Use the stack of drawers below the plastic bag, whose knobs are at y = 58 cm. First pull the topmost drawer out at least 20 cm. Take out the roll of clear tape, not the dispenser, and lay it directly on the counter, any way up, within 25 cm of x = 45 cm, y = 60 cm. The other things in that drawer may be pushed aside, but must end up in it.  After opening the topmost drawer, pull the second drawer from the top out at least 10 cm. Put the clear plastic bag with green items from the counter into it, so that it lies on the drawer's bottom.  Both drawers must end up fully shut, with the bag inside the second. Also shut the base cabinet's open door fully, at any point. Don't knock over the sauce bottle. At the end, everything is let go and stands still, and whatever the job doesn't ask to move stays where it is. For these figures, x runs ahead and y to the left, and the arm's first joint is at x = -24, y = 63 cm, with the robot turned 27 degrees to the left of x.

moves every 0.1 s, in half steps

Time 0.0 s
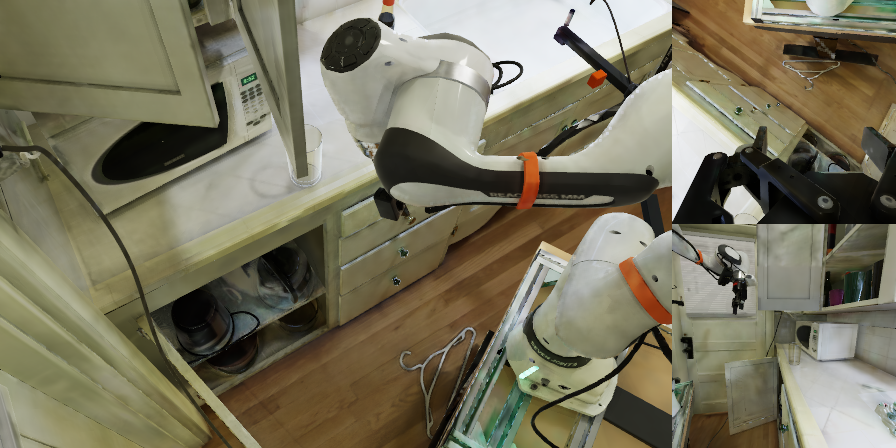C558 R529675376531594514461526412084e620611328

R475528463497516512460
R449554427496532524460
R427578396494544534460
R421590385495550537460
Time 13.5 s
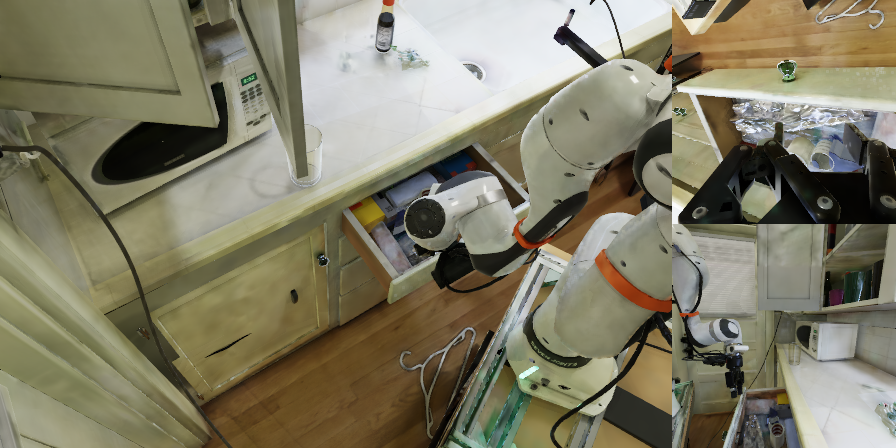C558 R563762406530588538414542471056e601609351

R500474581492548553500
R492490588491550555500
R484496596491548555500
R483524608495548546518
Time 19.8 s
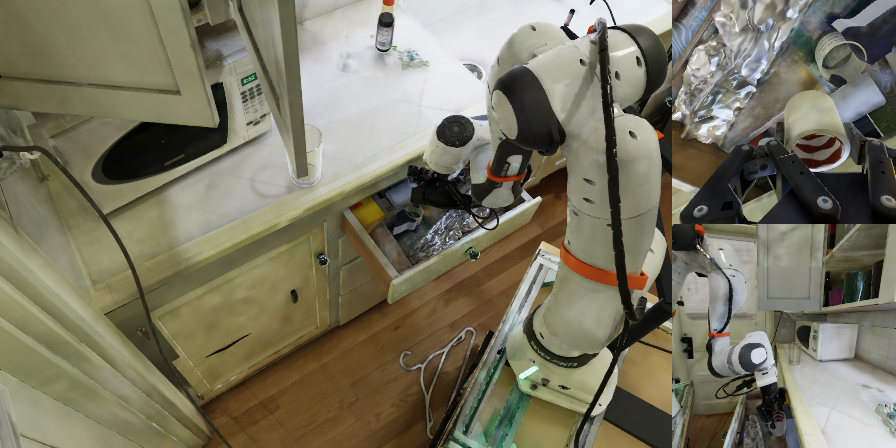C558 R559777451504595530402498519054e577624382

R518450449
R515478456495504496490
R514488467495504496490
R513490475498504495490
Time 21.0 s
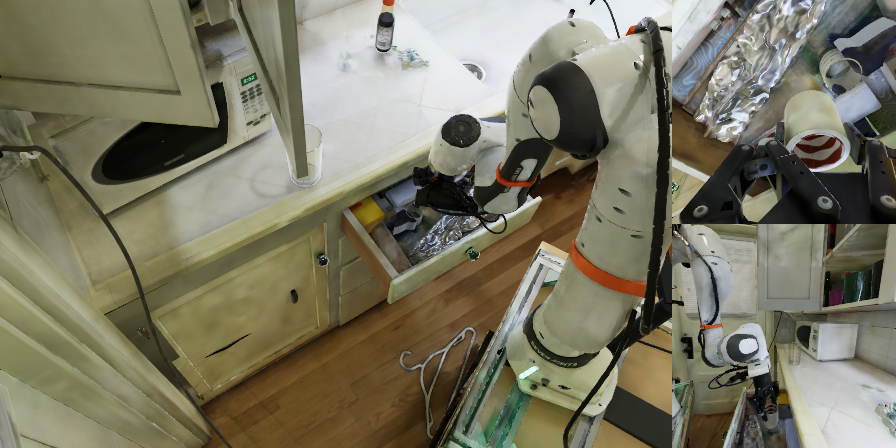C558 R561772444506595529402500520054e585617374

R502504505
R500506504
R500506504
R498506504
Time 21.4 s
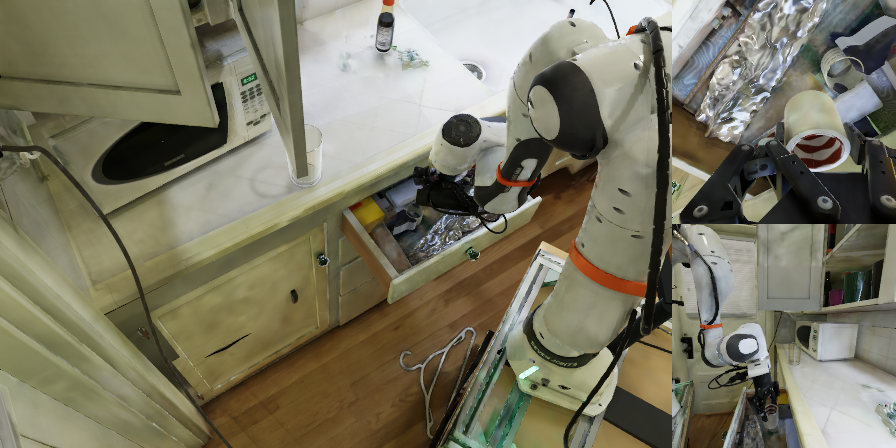C558 R561772444506595529402500520054e585617374

R498506504
R498504504
R496504505
R496502505
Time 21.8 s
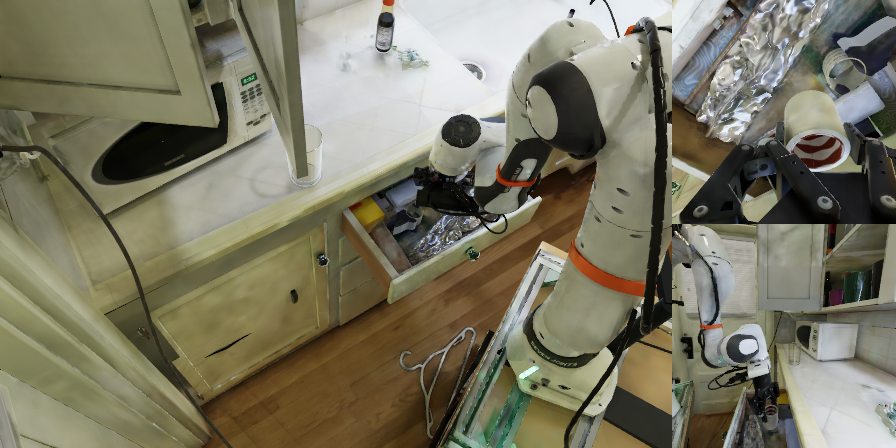C558 R562772445507595529402501520054e584618375

R496500505
R497500503
hold
hold
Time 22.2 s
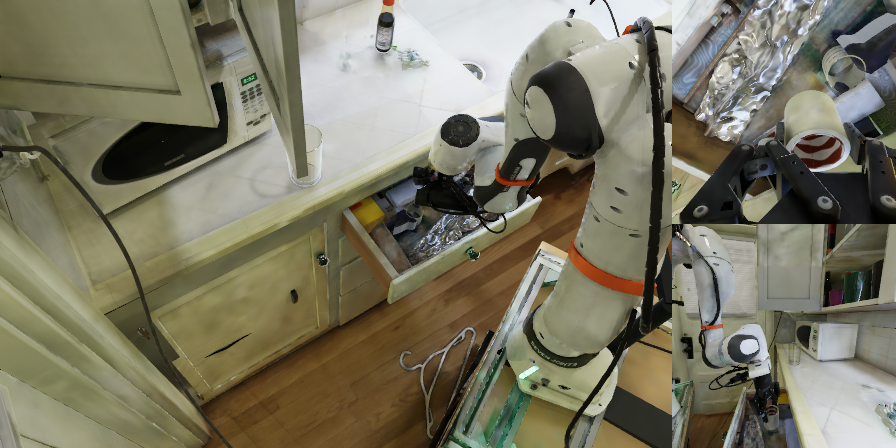C558 R561772445507595529402501521054e584618375

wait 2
R492454492
R489406486
R488362477
R496330463
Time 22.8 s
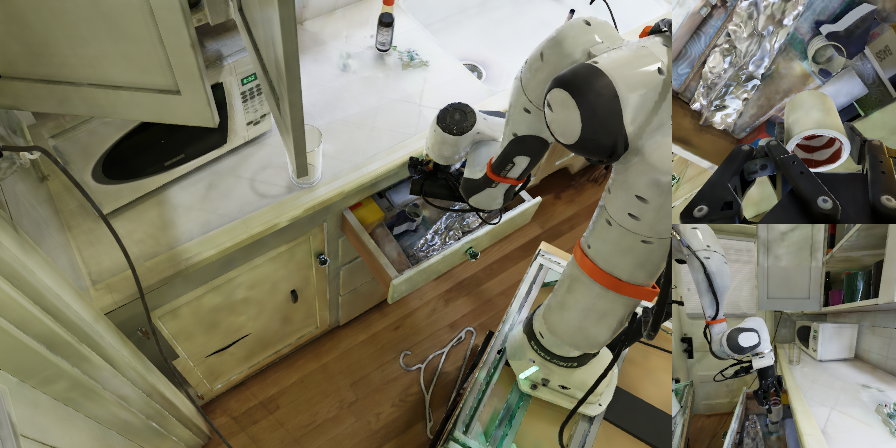C558 R557763448506595530402499522054e590614368

R497320457
R493322456
R465350480494496499490
R441380505494496499490
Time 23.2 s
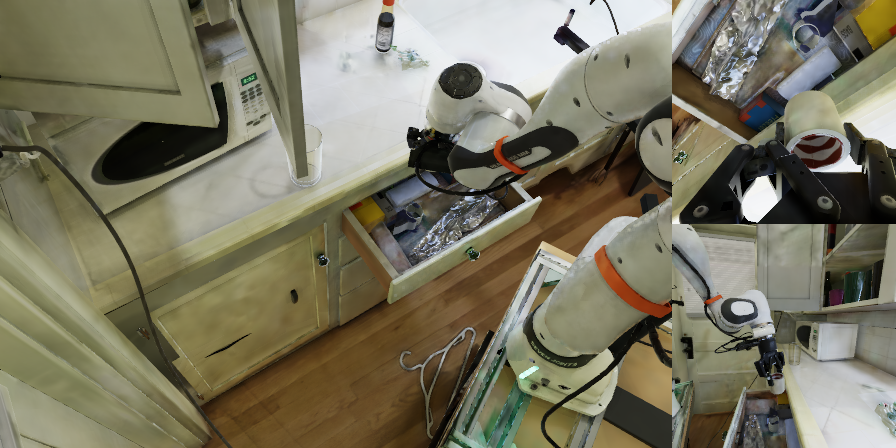C558 R553738448505595532403498522054e606609352

R418426543492496499490
R403464571492496494490
R396494592492496492490
R393514604491498490490
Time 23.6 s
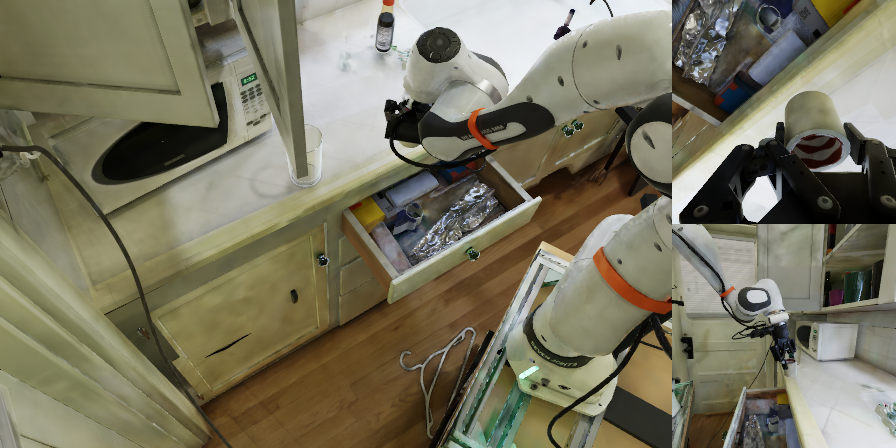C558 R539728457502595532402495522054e601610355

R397532606491498490490
R401542603491498490490
R429560574492496492490
R456574546492496492490
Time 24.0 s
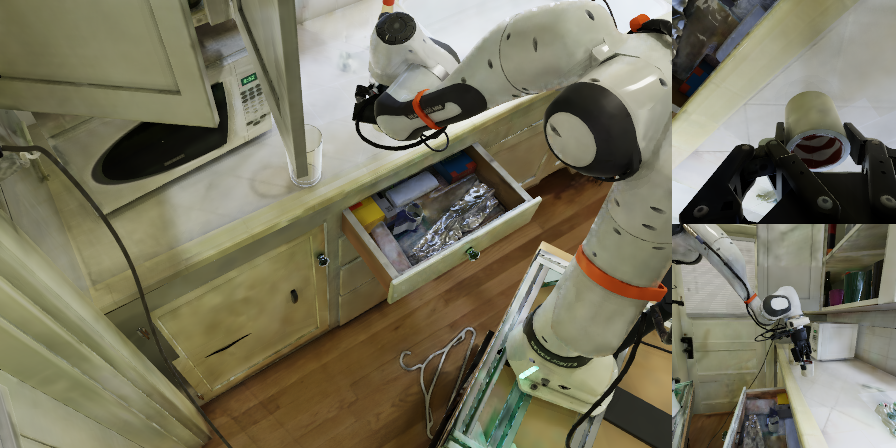C558 R526734471505595532402498522054e583615366

R480572520492496494490
R490560507495496498490
R493542501496496500490
R496530498
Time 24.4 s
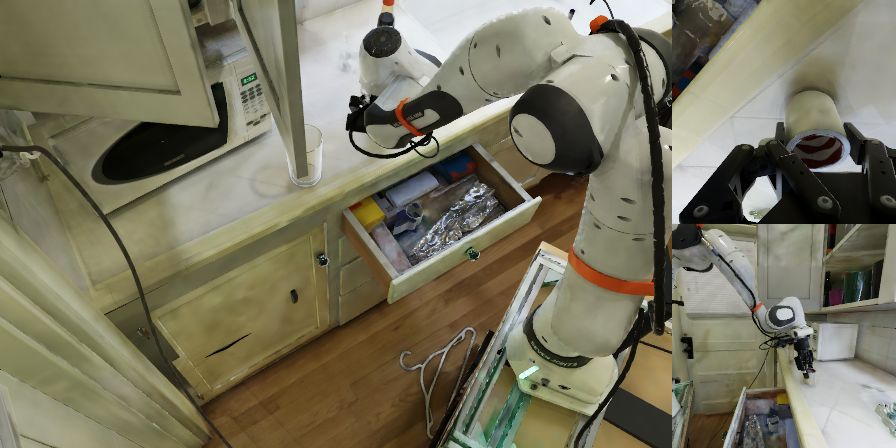C558 R524743473507595531402500521054e576619371

R496516498
R499508497
R500508496
R500508496
R500508496
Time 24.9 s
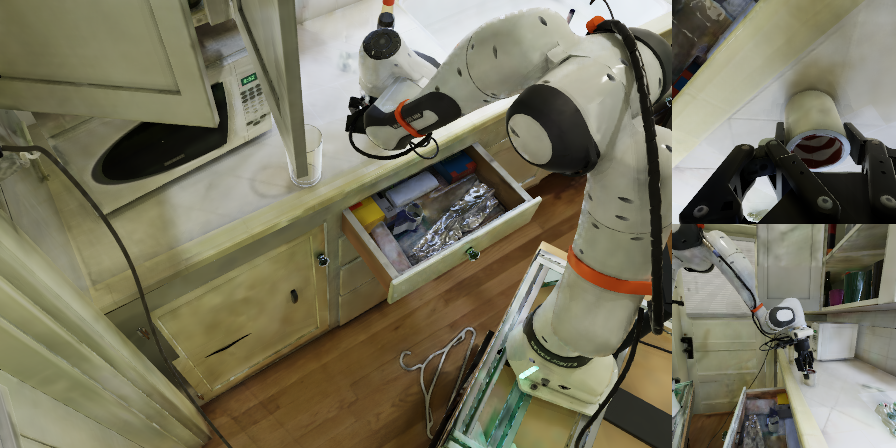C558 R524744473507595531402500521054e576619372

R500508496
R500508496
R500508496
R500506496
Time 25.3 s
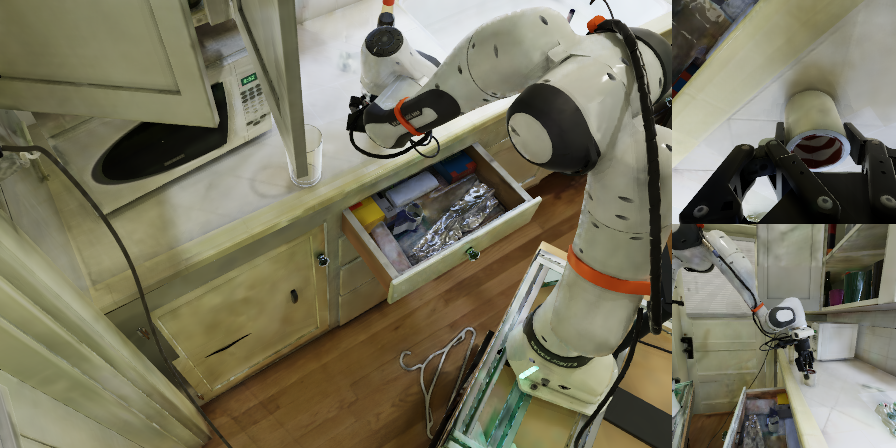C558 R524744474506595530402499520054e576619372

R500506496
R500506496
R500506496
R499504497498500499522
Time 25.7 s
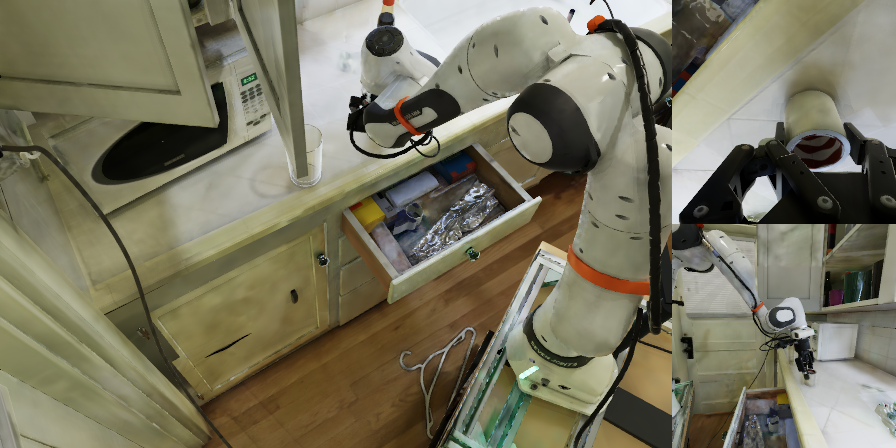C558 R524744474506595530402499520054e576619372

R500500500498500499522
R497476477498500499522
R492448457498500499516
R503434418498502499507
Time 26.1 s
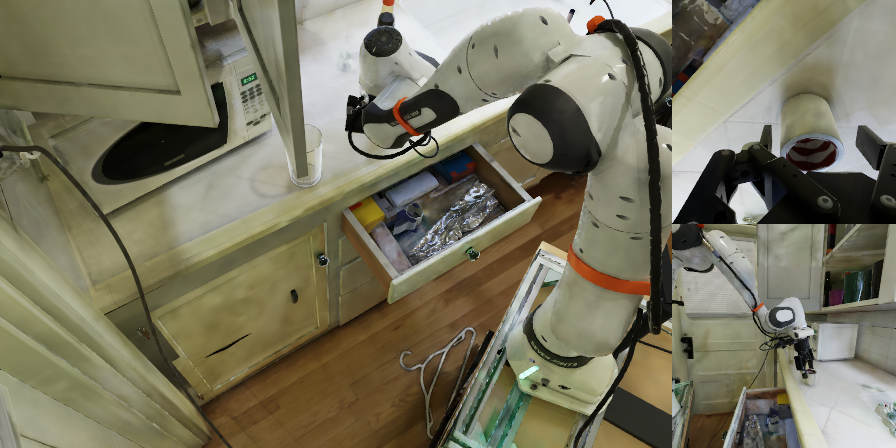C558 R522743472505595530402499519076e577618371

R520428384
R549448347
R573470327
R589492316500500496500
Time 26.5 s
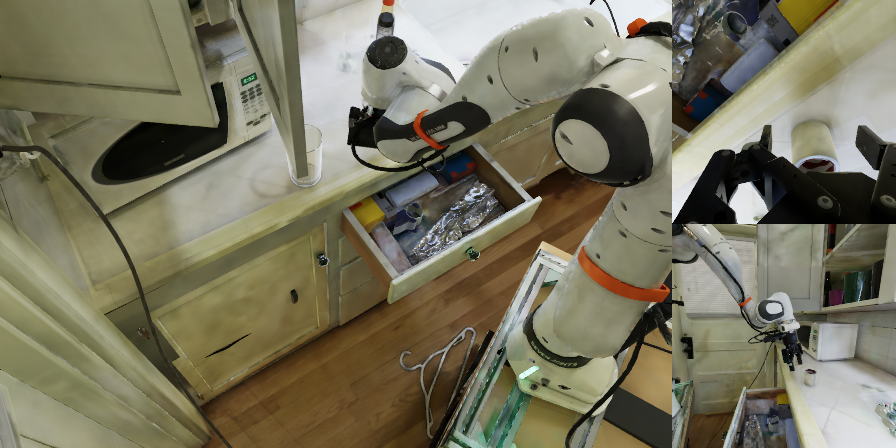C558 R525738456506595529402500519076e587613362

R593506312499496493500
R587522315498484484460
R580536321499474478460
R569552338499462467460
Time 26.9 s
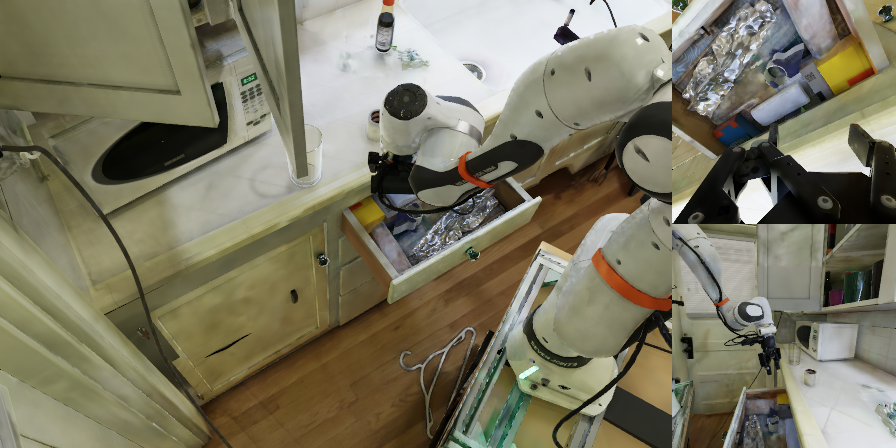C558 R535744431511595528401509508060e598610354

R561564356501454459460
R553570375501446452460
R547574387503444449460
R554570386503446449464
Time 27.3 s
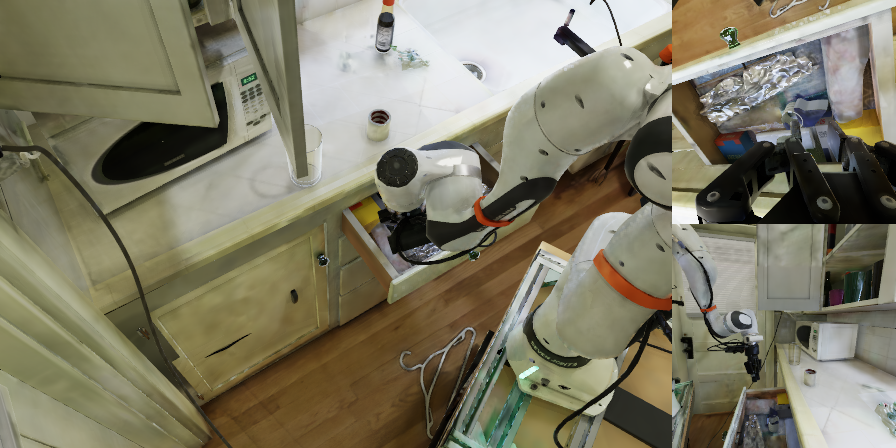C558 R542756411523592531407530480023e597609352

R563566381502450451473
R577550374503460458482
R586534372504468465491
R576548402507478475500
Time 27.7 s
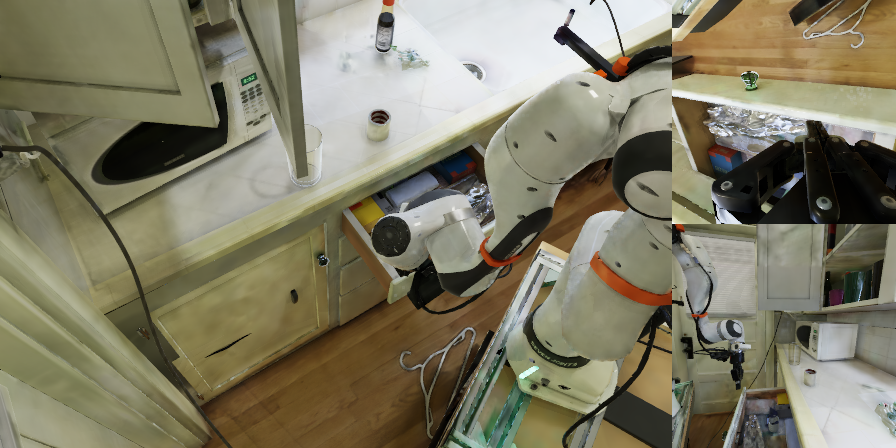C558 R551766390535587535422547460000e589610351

R561568431507484484500
R539594471507492490500
R518616493504496495500
R499608517
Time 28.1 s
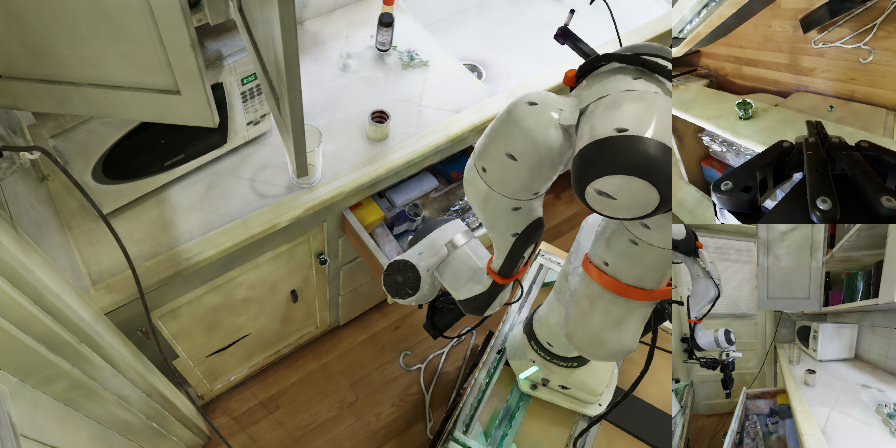C558 R557778383537585538427552456000e578614354

R482594540
R473564558
R467536566506504501500
R460516576505502502500
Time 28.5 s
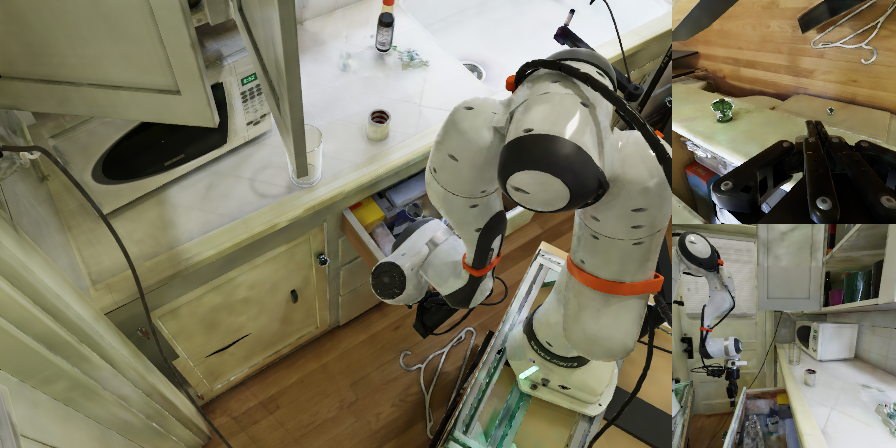C558 R554788388539584537427553457000e564621361

R455504583505500502500
R451498607511494505500
R446496629516488507500
R433492663526482511500
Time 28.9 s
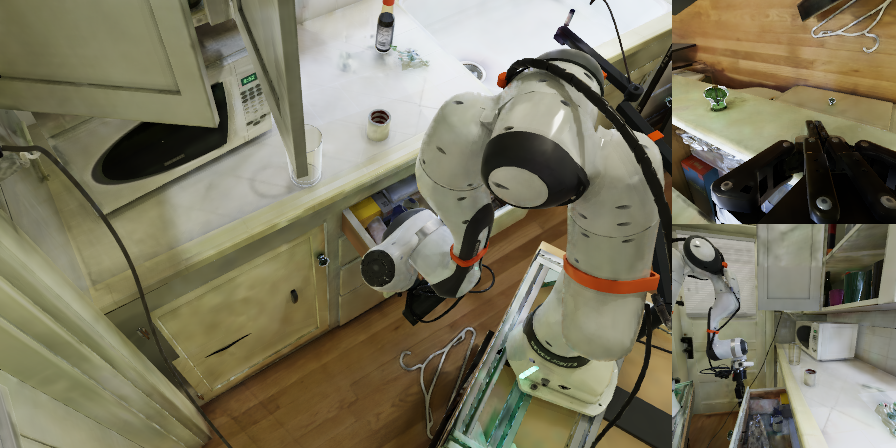C558 R549789397537584540428553456000e561624364

R427490686534480513500
R427490702537480514500
R427488706539480515500e472538544
R428486704540480513500e471542546
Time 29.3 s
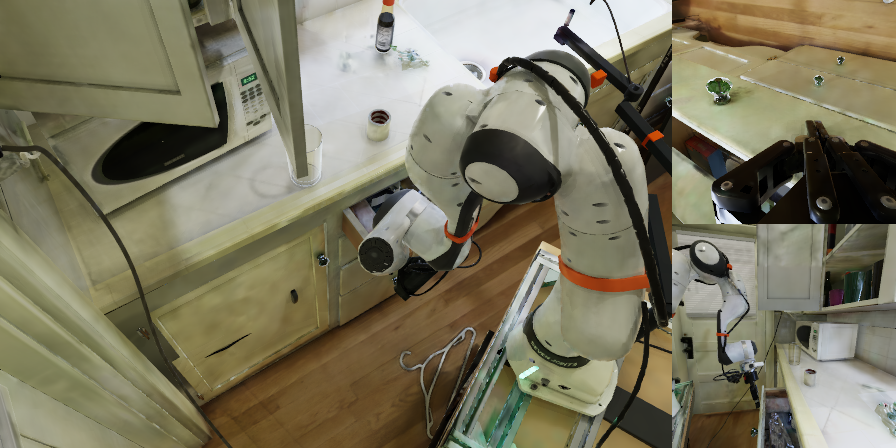C558 R540790418527580553429554455000e558628369

R430484701540482513500
R435484679533488510500
R436482657525492507500
R445480626520496504500
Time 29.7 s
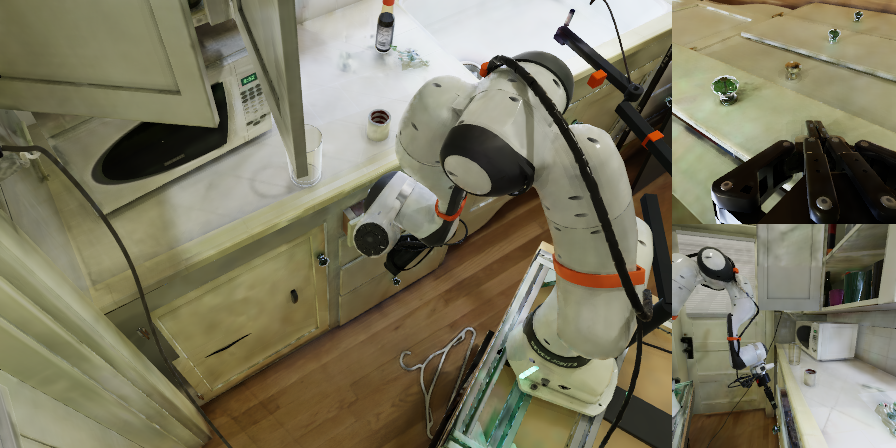C558 R533790437522576562429555457000e555633375

R453480604516496503500
R462480588513494501500
R467480580511496500500
R469480576509496500500
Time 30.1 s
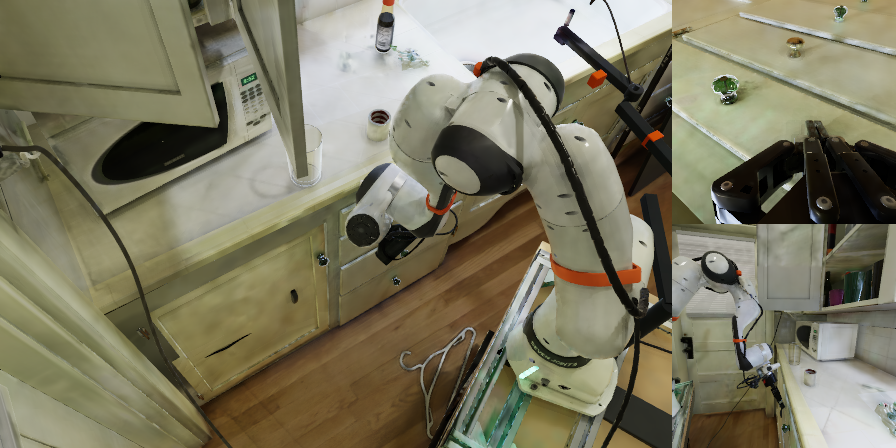C558 R528790444521574564429556458000e553636377

R470480574508496501500
R476480566508498501500
R500500500500500500500
R500500500
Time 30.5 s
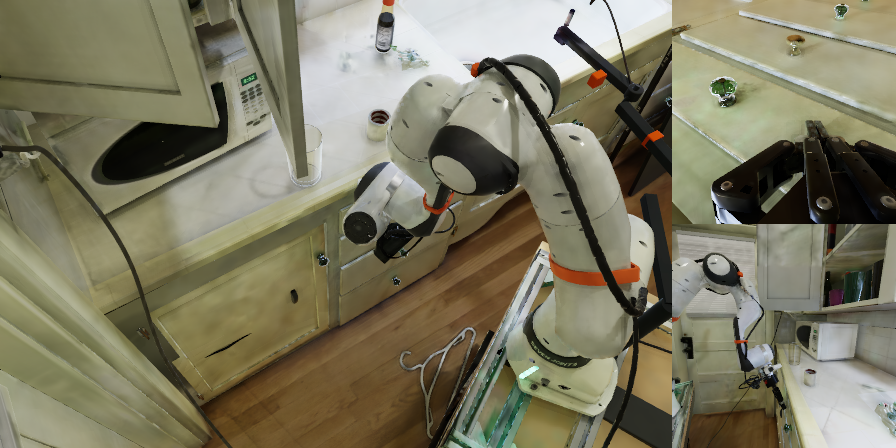C558 R528792445521574563429556458000e552637378

hold
R499494502
R498490505
R497488507
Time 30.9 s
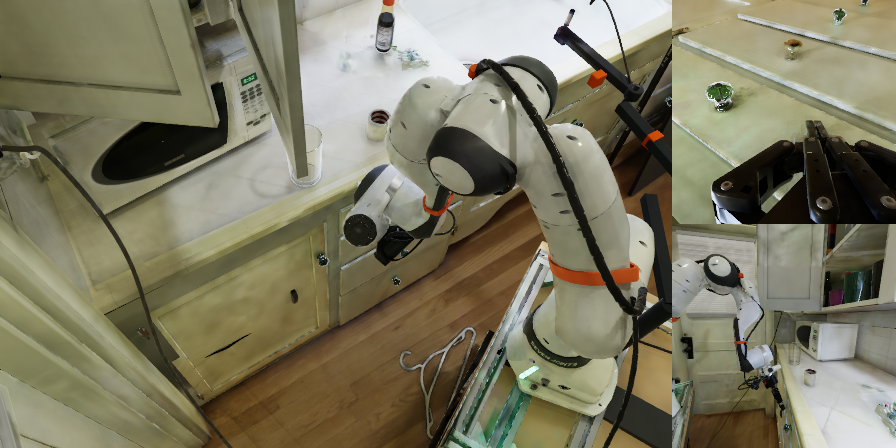C558 R528793444522575563430557457000e552638378

R497488507
R497488507
R499488506
R500490504
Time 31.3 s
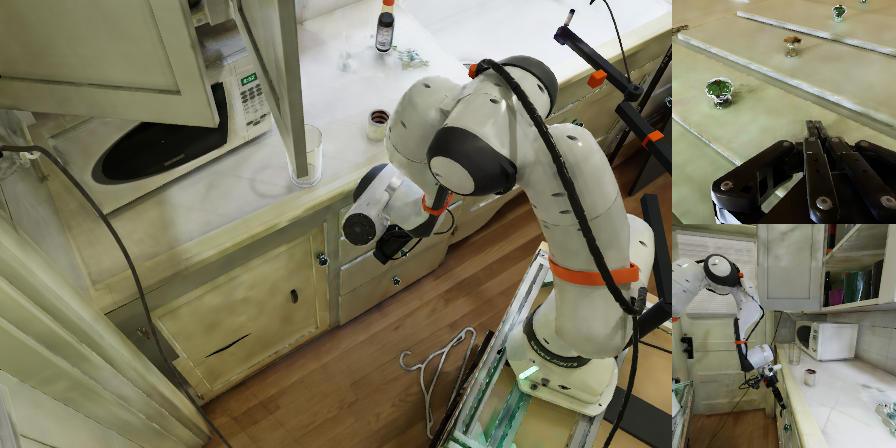C558 R528792445521575563429556457000e552638378

R503490503
R504494502
R504494502
R525502478
R545510456
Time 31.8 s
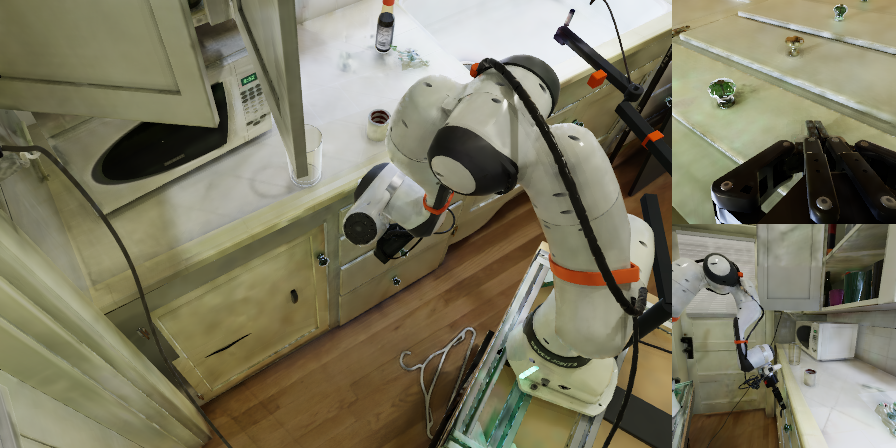C558 R529792444521574563429556458000e552637378

R567536457502498501540
R579558469504496500540
R580580502508496501540
R577600529510496502540
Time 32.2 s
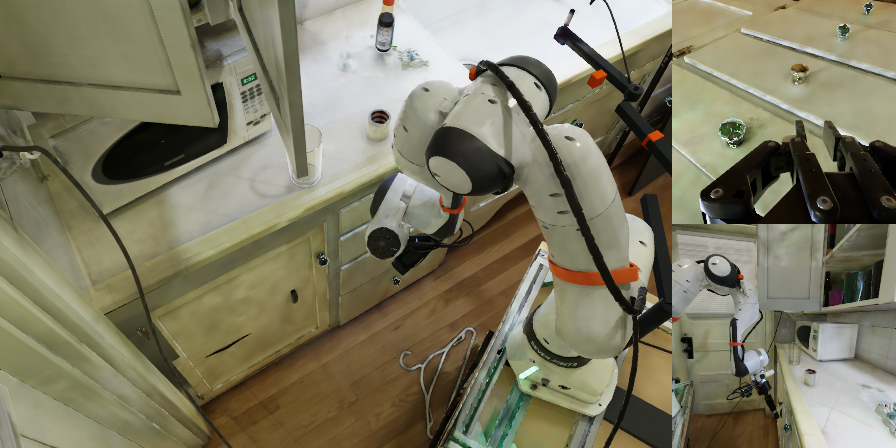C558 R540798441519574565428556458024e551640379

R571616548512496503538
R567626557512494503529
R541602546508496501521
R518574530504496500512
